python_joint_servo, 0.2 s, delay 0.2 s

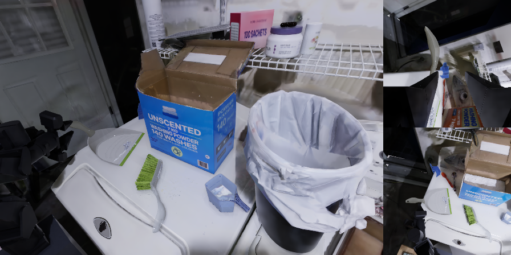R joints 50 67 11 50 22 -70, 262 211 125, 88 47 -11, 23 -21 95, 43. Camera 106 -514 487, 63 54 -57, 61 -79 -7
arm.servo_j([0.872, 1.175, 0.189, 0.868, 0.380, -1.227])
arm.gripper.move(0.043)

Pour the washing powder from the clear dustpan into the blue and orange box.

arm.servo_j([1.003, 1.625, 0.135, 1.461, 0.404, -1.505])
arm.gripper.move(0.046)
